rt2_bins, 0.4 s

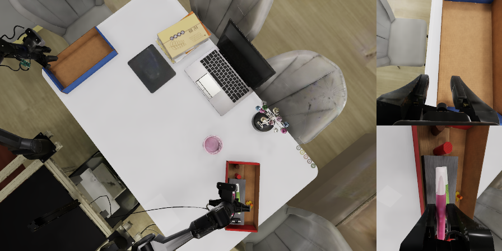R 525 -444 104, 31 -24 -92, 67 -63 39, 13. L 317 572 89, 44 1 -90, 0 -100 -1, 32. Camera 533 -142 1063, 6 7 -100, 77 -64 0

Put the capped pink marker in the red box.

0 130 126 114 127 132 127 237 128 128 128 128 128 128 163
